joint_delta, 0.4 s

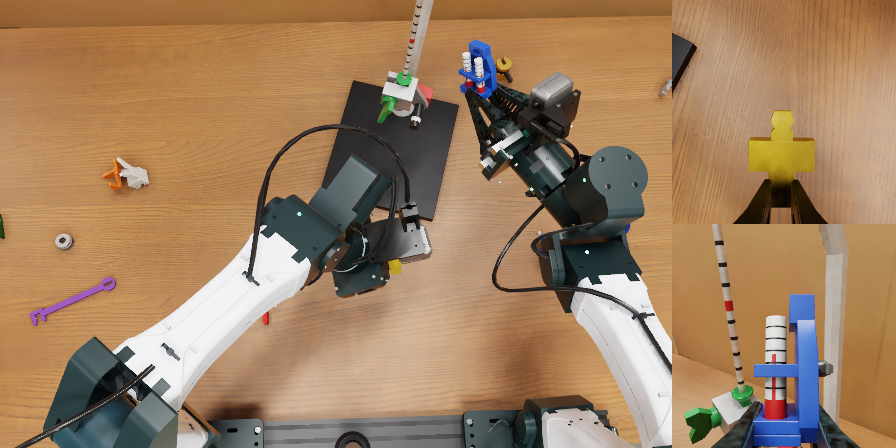R joints 4 72 42 33 -31 5, 393 -142 339, 83 55 5, 55 -83 -5, 25. L joints -41 92 69 -48 19 36, 234 -26 154, 3 -46 -89, -99 -15 5, 11. Camera 34 43 928, 32 -1 -95, -3 -100 0

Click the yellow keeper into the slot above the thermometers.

R514507476519466471475 L551399477525552307489
